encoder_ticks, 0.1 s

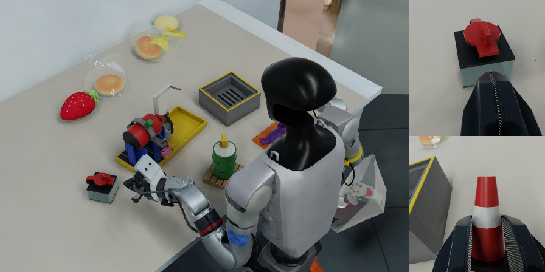R joints -4 -27 -37 -2 35 33 28, 322 -341 63, 98 2 -22, -5 -96 -29, 22. L joints -3 10 10 -39 -28 53 34, 313 250 77, 88 35 -33, 37 -93 0, 0. Camera -424 649 1089, 52 -47 -72, -67 -74 0
2000,1737,1622,2020,2444,2422,2366,22,2009,2164,2162,1602,1731,2647,2440,0

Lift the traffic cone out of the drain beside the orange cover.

2031,1723,1610,2118,2406,2266,2484,10,2009,2164,2162,1602,1731,2647,2440,0
